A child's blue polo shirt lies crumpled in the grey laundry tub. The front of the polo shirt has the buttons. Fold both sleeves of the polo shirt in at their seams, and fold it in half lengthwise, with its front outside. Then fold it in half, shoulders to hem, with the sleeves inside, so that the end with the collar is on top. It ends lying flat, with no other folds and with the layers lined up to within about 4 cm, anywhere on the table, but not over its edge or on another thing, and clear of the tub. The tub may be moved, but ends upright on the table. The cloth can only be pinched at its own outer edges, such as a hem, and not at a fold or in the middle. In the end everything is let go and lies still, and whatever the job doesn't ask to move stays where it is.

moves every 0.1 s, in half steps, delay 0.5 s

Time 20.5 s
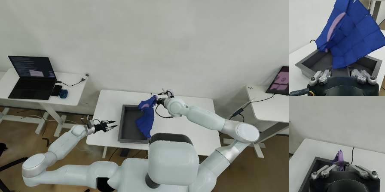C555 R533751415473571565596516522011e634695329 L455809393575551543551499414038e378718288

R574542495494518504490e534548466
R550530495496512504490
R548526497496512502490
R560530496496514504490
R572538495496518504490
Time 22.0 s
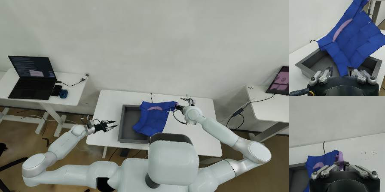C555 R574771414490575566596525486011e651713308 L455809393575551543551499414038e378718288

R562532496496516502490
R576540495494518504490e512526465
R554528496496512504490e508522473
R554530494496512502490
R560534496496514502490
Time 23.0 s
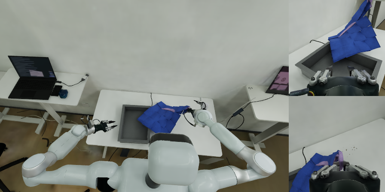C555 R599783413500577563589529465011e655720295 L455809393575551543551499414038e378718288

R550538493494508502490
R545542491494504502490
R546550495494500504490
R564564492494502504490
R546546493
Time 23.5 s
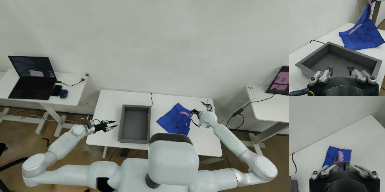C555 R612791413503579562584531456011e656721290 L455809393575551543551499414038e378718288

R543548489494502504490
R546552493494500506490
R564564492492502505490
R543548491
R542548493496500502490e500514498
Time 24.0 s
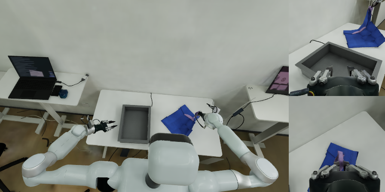C555 R623802412501580560582533454011e657722287 L455809393575551543551499414038e378718288

R542554495496498504490e500516502
R558566492492502505490
R538546493494502504490
R536544496496500504490
R542554493494498504490
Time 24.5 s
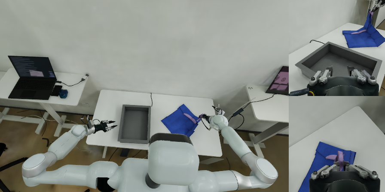C555 R633812412497582557581535454011e657724286 L455809393575551543551499414038e378718288

R557568490492500503490
R538548493
R535548492494500502490
R540554493494500506490
R557566490494502504490
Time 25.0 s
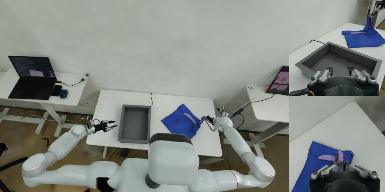C555 R643823412494583555580538453011e656726288 L455809393575551543551499414038e378718288

R539548491
R537548491494500502490
R540554495494498506490
R556566492492500505490
R539548491494500502490
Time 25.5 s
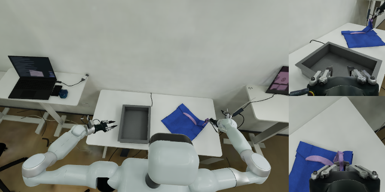C555 R653834412490584553578539452011e655729293 L455809393575551543551499414038e378718288

R537546491494500502490
R544554493494500504490
R555566490494500502490
R537556485492500501490
R518550469488498497519e486510527
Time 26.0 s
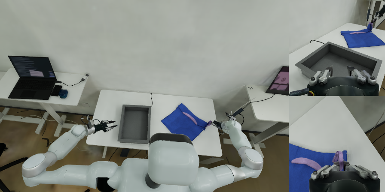C555 R663845412487586550577541451011e653733301 L455809393575551543551499414038e378718288

R503546460488496495519e495500510
R503538462490496495516
R502530470490498497500
R502528470490498497500
R504528472492498497500
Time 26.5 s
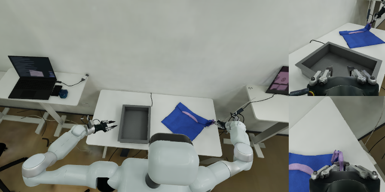C555 R672851416482583552574546451012e648739310 L455809393575551543551499414038e378718288

R504526472492498497500
R502526472492498497500
R496486470492498497500
R490444467492498497500
R466416468
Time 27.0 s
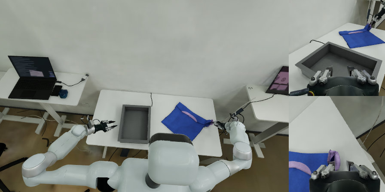C555 R672853414483584551575545451031e649737310 L455809393575551543551499414038e378718288

R446406476
R426412473
R426412475
R426412475
R426410475
R455444485
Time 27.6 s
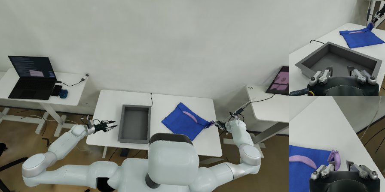C555 R667843409485587546576540449031e653730303 L455809393575551543551499414038e378718288

R484478497
R502500496
R502502496
R502502496
R502502496
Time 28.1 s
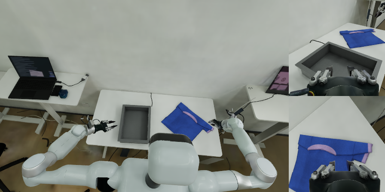C555 R649821403483587547576542450031e657723286 L455809393575551543551499414038e378718288

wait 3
R491512511503498486500
R484520523508496471500
R464526529508492469500
R462528529506490470500
R466530528506490468500
R464530529506492468500
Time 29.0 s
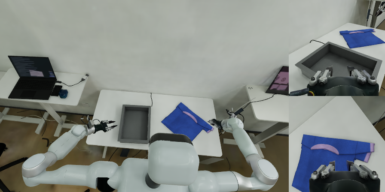C555 R650821403486587548577540450031e657723285 L455809393575551543551499414038e378718288

R462532527506492470500
R462530529506490470500
R464532529506492468500
R464532531508492467500
R460534529506490470500
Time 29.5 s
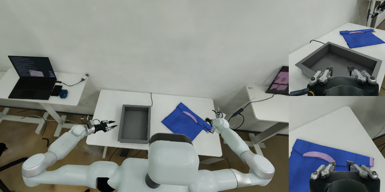C555 R646826411509583555587520455031e656724291 L455809393575551543551499414038e378718288

R464534527506492470500
R475522518489462453500
R482516505466434436500e488500527
R500500504461428431500e493486517
R499496508465428432500
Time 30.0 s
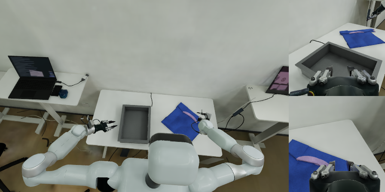C555 R641832419530573562592496461031e652728304 L455809393575551543551499414038e378718288

R500498504463426432500
R500496504461426431500
R500492506463426430500
R497492508463424430500
R498494506463424430500e426404589
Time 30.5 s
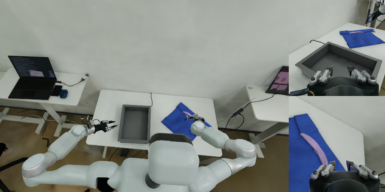C555 R637836421535568564584447511031e648728314 L455809393575551543551499414038e378718288

R499490508463424428500e401400603
R499486510463422426500
R497488510463422426500
R498492506461422427500
R496494506461422427500
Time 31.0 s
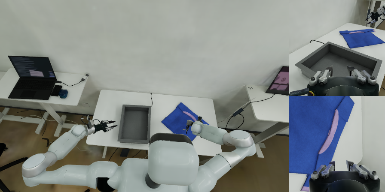C555 R638836421534569563513430570031e641715325 L455809393575551543551499414038e378718288

R497492508463422426500
R496496504461422427500
R496500500459422427500e381512540
R494500502459422427500e435510519
R493506509475442464500
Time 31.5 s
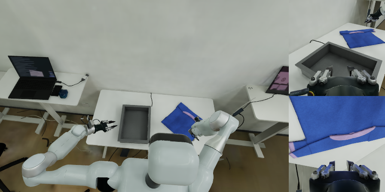C555 R637836422534569563429475566031e613698347 L455809393575551543551499414038e378718288

R487510515486460499500
R497508516489468509500e569490479
R501504520489470511500e572492475
R496504524491470513500
R496504524491470511500
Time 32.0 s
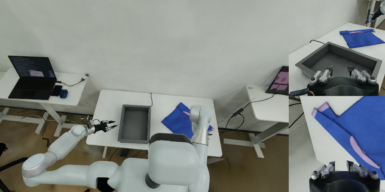C555 R636836422533570563409541502031e588697358 L455809393575551543551499414038e378718288

R497508520489468509500e561512478
R497510518489468509500e570518473
R496506524491470513500
R494508524491470513500
R496508522491468511500e549546485
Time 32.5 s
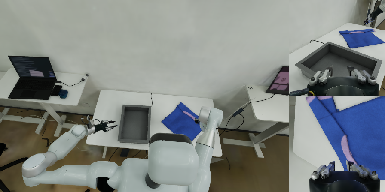C555 R632839426507579561411533468031e600697354 L455809393575551543551499414038e378718288

R495510520489468509500e551554482
R494512530490478497500
R489520537491482483500
R468522536488482477500
R472520532490484477500e473516518
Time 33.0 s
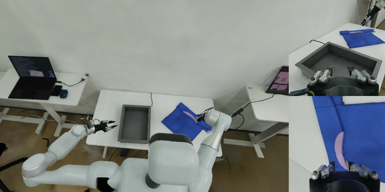C555 R628842428482585549423519439031e611703351 L455809393575551543551499414038e378718288

R476516526492486478500e489512509
R479506521499496492500
R485504517498496494500
R489508513495494490500
R485508517497492488500
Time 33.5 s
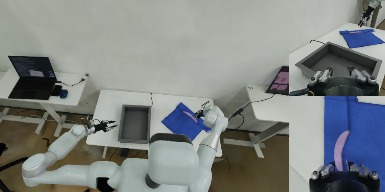C555 R627846434484592535437518424031e611711353 L455809393575551543551499414038e378718288

R487508515497494490500e492512505
R489508513495494490500e498514502
R485506517497496492500
R489504513498498494500
R489502509
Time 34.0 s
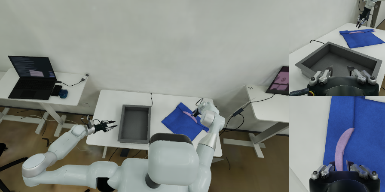C555 R624849437492595531443521420031e608713354 L455809393575551543551499414038e378718288

R492500505
R494500502
R494500502
R494500502
R494500502
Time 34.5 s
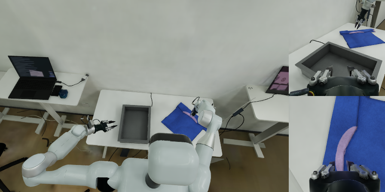C555 R623850440498596528447523418031e605716356 L455809393575551543551499414038e378718288

hold
hold
hold
hold
R500518504
R500532506
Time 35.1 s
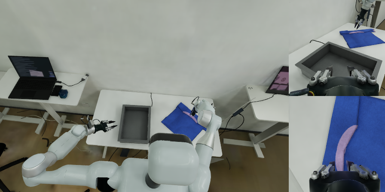C555 R622850440498596528448522418031e605716356 L455809393575551543551499414038e378718288

R498536502
R498530502
R498522504
R500518504
R498516504e508520495
R498516504e508520495
R502516502
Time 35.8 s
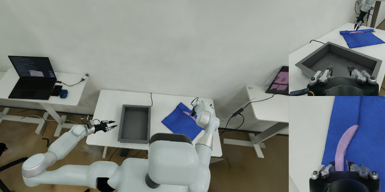C555 R622856441498596527448522418031e604721356 L455809393575551543551499414038e378718288

R508514499500500500469
R506510500500500500469
R502504500500500500480
R502502500500500500489
R502500500500500500489
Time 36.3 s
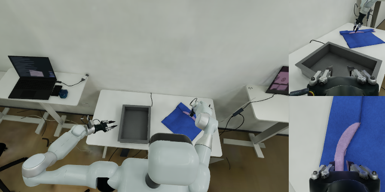C555 R621860442498596528448523418031e604727356 L455809393575551543551499414038e378718288

R500500498502500500489
hold
hold
R504500500
R504500500
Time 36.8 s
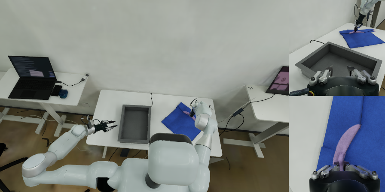C555 R622862442498596527448522418011e604729356 L455809393575551543551499414038e378718288

hold
hold
hold
hold
hold
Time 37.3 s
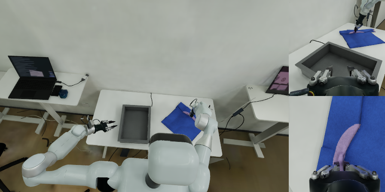C555 R622862442498596528448523418011e604729356 L455809393575551543551499414038e378718288

hold
hold
R489456489497504508490
R478414475495506516490
R479382479497508518490
